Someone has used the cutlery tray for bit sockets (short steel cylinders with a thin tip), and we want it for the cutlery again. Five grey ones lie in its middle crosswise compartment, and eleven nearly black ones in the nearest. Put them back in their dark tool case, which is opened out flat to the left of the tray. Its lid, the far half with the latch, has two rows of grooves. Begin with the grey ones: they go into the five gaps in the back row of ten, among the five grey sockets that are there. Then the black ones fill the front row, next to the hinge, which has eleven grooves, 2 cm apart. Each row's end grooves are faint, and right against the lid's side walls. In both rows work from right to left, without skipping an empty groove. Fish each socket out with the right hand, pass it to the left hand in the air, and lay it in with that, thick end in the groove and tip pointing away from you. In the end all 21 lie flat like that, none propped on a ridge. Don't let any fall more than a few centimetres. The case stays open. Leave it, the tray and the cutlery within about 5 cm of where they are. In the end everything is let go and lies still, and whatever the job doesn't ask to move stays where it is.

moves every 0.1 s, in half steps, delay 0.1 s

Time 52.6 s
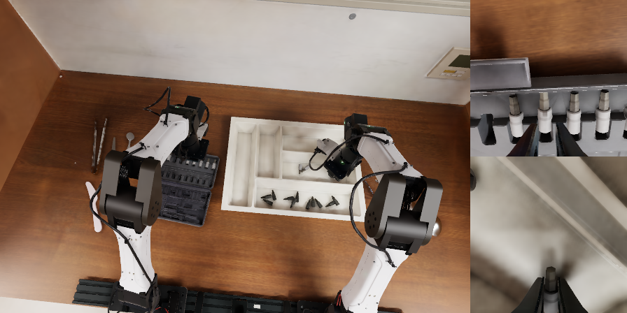C565 R584708332499600499579501561011 L471703343502600503597499477024

R484378514526500500500 L528446498522526485524
R455396508516506514500 L533456491520532483506
R428416502504510526500 L541458488522536481500
R432434503503510524500 L533460493518530485500
R413438510504512532500 L539454493522532483500
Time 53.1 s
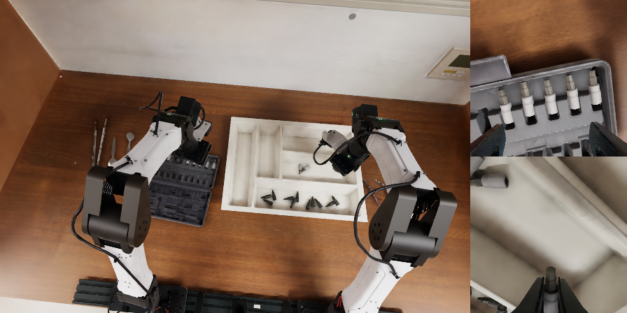C565 R582695332497600504581500558011 L474696341514598515592493462058

R401444499499514538500 L547454492526536480500
R387442499496516545500 L554450483527542478500
R379446498492518547500 L558446480529546476500
R376452497491518550500 L562448479529548476500
R376458493489518552500 L562450477529548476500
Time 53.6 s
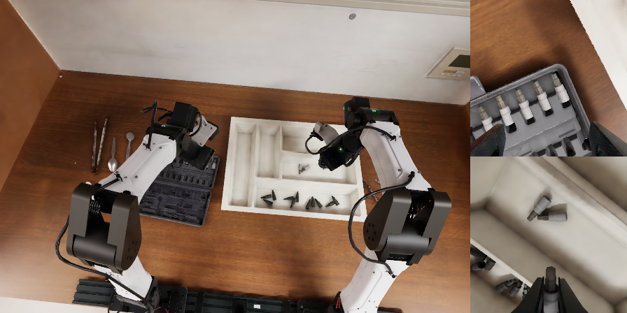C565 R568688332478598501584518551011 L480690339529592525581490443058

R376458491485520553500 L563452475529550476500
R373454489485520553500 L563452473529550476500
R373452489485520553500 L563452475529550474500
R373450487483518553500 L565452475531550474500
R375454483481518553500 L565452473531550474500
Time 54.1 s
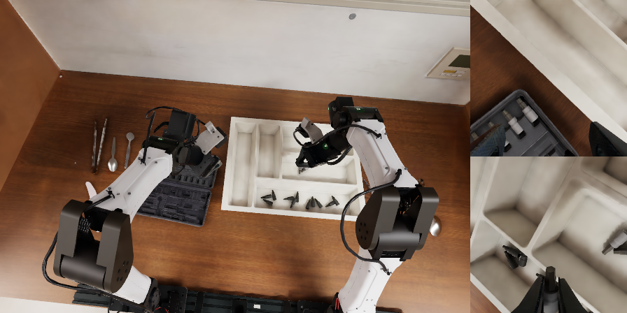C565 R549685331454589496581544540011 L488686335549582529561491421058

R375458483481518555500 L566452469529550474500
R378462476477518554500 L566452469531550474500
R385462469475516552500 L565452471529548474500
R411460472479512541500 L551460475522536481500
R424458472481510537500 L547460477522534481500
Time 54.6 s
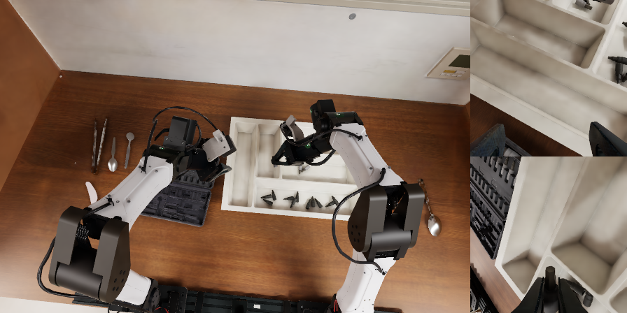C565 R530683331433574496570566528011 L498681331567570525538498407058

R430456475484510534500 L546462480522534481500
R434458473486508530500 L544464480520532481500
R439456470485504526500 L542466482518528483500
R446450473491504523500 L538474483514522486500
R450450476495502521500 L534476485513520488500
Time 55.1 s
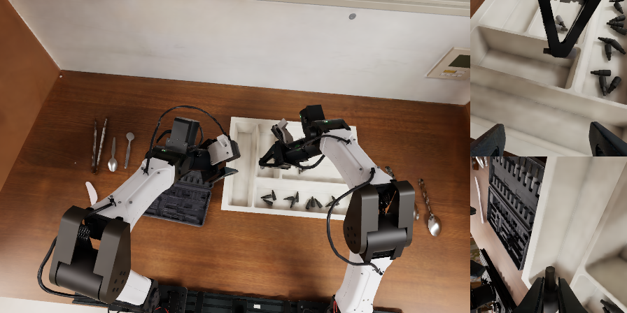C565 R521684331424565496563576518011 L503678329576561521523505403058

R456450472493500519500 L530480486511518490500
R462446475496500517500 L527482488509514493500
R465448477500498514500 L527486490507512493500
R464450475500498514500 L529488490505510493500
R460450475500498512500 L531490492503508494500
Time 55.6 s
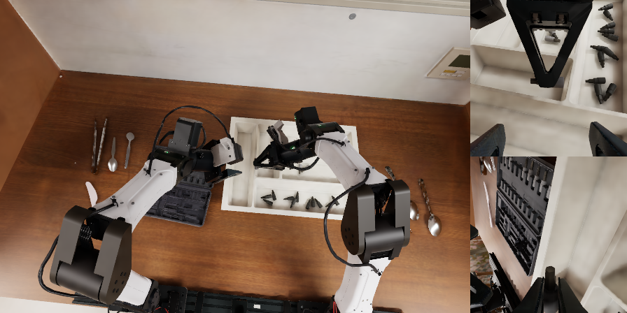C565 R518685330421562496560578515011 L506677328579558519517509402058

R466450474500498512500 L527492490501506496500
R472448475500496512500 L521494493499506496500
R479448477502496512500 L515494494
R479446479504496512500 L514494496
R479448479502496512500 L514494496
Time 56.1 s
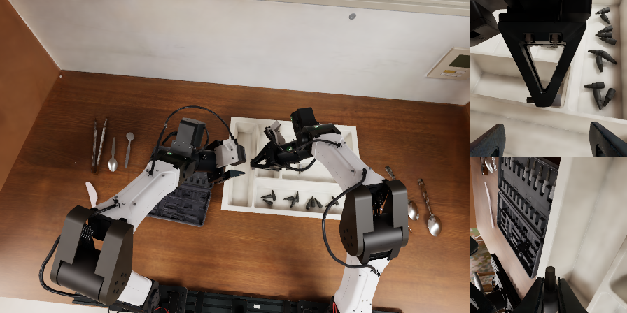C565 R516685330421561496560579514011 L508677327580557519515511402058

R479446479502496512500 L514494496
R481454482503496510500 L514494496
R488470485501498508500 L510496501
R495490491 L506496503
R499502496 L503498506
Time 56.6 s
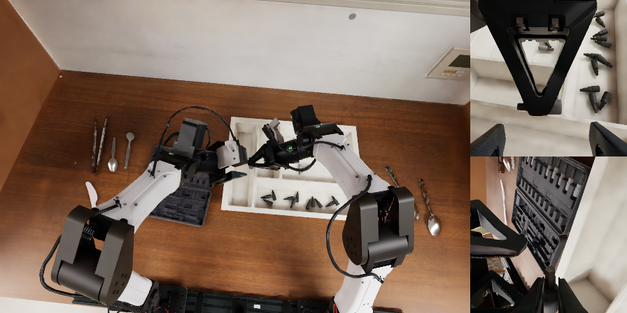C565 R513678328418557496556581516011 L509676326581556517513510401058

R500504500 L503496506
R500504500 L503494506
R500504500 L501494506
R500504500 L501494506
R500504500 L501494504
R500504500 L500496502
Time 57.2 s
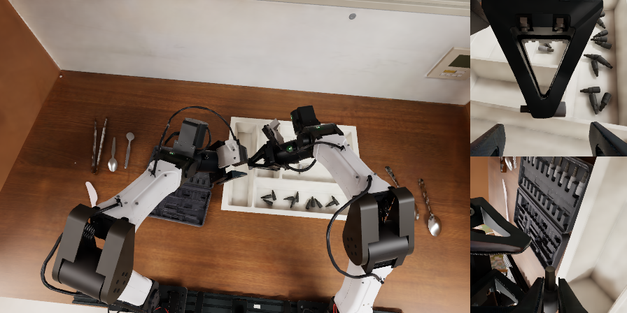C565 R513678327418556495555582515011 L510676326581556516514509401058

R500504500
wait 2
L508502503
L515506504500502502500
L513508504
L510512503
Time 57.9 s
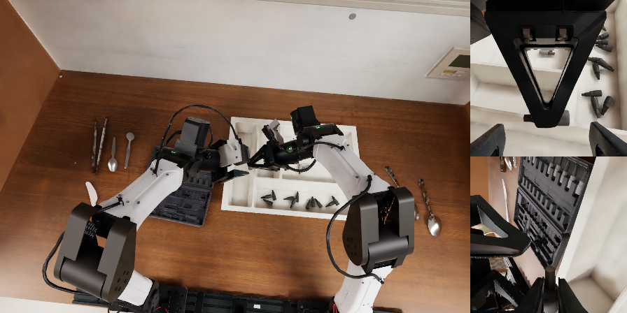C565 R513678327418556495555582515011 L511676327582555516512510401058

L508512503500500502500
L511512505
L509514505
L509514505
L505512505
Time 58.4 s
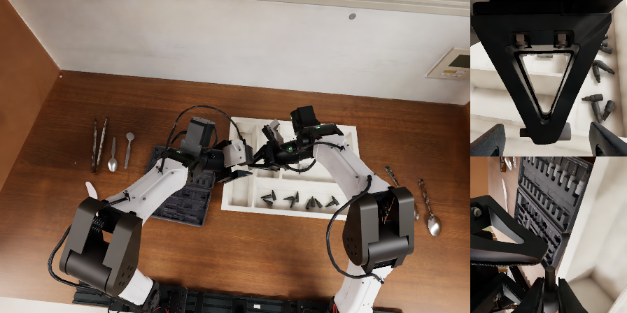C565 R513678327418556495555582515011 L514677327582555515511511401058

L503510504
L501508504
L499506504
L499508504
L499506504
